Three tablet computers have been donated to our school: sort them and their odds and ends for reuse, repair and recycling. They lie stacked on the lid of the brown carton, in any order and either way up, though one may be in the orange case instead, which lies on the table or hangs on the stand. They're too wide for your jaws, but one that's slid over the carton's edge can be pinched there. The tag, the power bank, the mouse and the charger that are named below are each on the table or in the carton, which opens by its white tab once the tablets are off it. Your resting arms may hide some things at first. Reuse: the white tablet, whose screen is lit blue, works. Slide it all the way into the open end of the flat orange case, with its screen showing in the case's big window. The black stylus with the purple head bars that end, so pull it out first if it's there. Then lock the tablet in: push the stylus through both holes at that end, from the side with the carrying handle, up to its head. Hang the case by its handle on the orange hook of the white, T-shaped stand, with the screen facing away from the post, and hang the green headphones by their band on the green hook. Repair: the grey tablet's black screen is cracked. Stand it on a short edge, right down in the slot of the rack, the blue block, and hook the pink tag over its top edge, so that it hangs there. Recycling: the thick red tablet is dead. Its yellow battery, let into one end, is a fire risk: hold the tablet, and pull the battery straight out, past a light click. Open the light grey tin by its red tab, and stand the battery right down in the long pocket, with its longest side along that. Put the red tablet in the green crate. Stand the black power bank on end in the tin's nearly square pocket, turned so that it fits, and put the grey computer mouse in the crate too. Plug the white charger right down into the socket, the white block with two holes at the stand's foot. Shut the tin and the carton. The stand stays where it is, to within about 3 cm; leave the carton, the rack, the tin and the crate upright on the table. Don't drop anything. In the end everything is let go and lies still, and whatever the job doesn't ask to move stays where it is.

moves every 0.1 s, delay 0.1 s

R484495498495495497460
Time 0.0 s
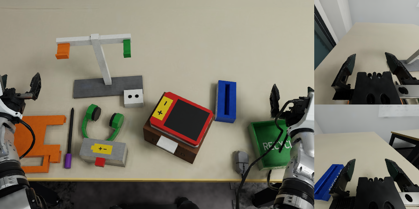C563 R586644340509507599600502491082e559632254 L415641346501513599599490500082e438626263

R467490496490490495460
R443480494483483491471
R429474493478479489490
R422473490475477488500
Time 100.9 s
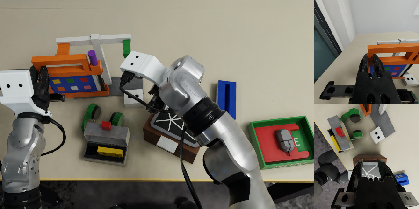C563 R498641325466593516547502588039e530603281 L436620339493501600600500507012e440637252

R501498502
hold
hold
hold
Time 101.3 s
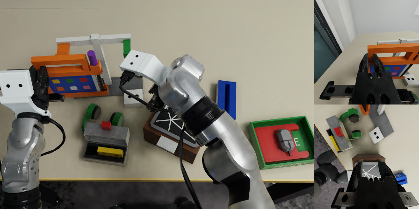C563 R499641326466593517547501588039e530602281 L436620339493501600600500507012e440636252

L499499505
L498498510
L498498517
L500500520
L501501523
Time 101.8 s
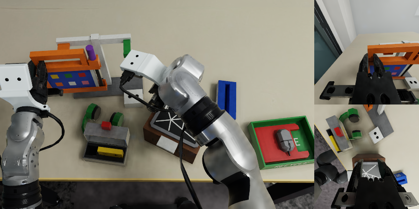C563 R499641326466593517547501588039e530602281 L435619344492500600600500508012e440635255

L501502523
L502503515
L503503507
L504505502
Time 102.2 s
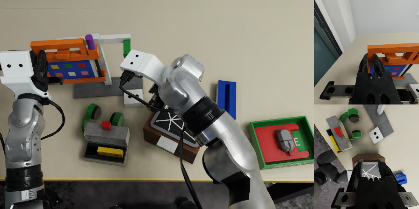C563 R499641326466593517547501588039e530602281 L434620349492501600600500508012e441632260

L505507502
L505511501
L504513501
L504508501
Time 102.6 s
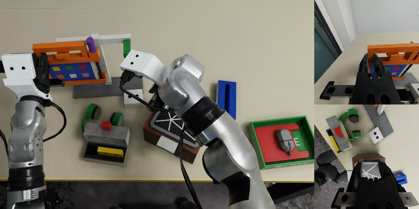C563 R499641326466593517547501588039e530602281 L434623349492501600600500508012e442633259

L505503501
L505503501
L505503501
L505503501
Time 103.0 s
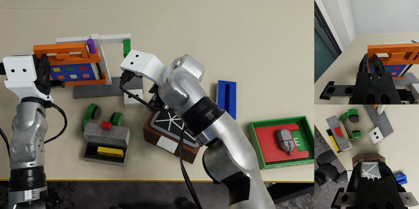C563 R499641326466593517547501588039e530602281 L434623349492500600600500508012e442633259

L505503501
L504503501
L503503500
L503503500
L502503500
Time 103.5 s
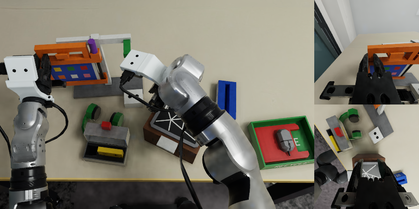C563 R499641326466593517547501588039e530602281 L435623349492500600600500508012e442633259

L502503500
L501502500
L501502500
L501502500
L500502500
L500502500
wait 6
R499507500501500501500 L499500500500500500518
R499514500 L499499500500500500518
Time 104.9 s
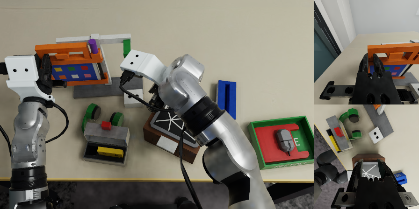C563 R498641325466593517547501589039e530603281 L435623349493500600600500507014e442633259

R499516500 L498497500500500500514
R500513500 L497496500
R499508500 L497496486
R498504500 L497496472
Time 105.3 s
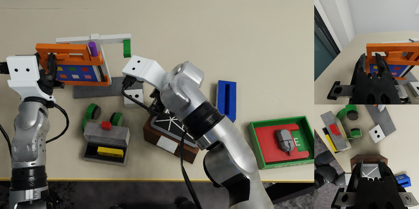C563 R499646325466592517547501588039e532606281 L436625347495502600600501505028e442635256

R504502497 L498494462
R511502493 L497490461503498500500
R516502490 L497484475505498500500
R515502489 L496484488505498500500
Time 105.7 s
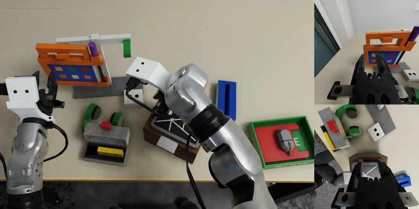C563 R502646324465592518547500588039e535608280 L437626336495504600600500505028e440638249

R515503489 L494487497504498500500
R516503489 L493491498503498500500
R517504488 L493492498503498500500
R517504488 L493492498503498500500
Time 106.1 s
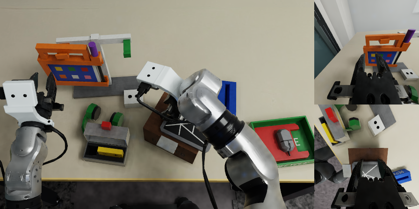C563 R508646321466592519547499588039e542610279 L437624336495502600600500505028e440639248

R510504491 L495493499502498500500
R504503495 L497496499
R496492499 L499498500
R493481502 L500499500
